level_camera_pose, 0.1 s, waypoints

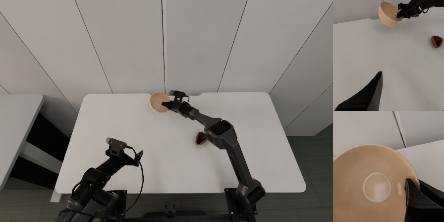R 4 899 638, -36 66 66, 90 44 5, 5. L -175 760 287, 35 63 69, 93 -12 -36, 100. Camera 996, -2 84 55, 100 2 0
R501725409464566566590544505005 L456690322535563569593488464100

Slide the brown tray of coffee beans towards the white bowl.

R506721410458558570583556504000 L467692327541566563589487456100
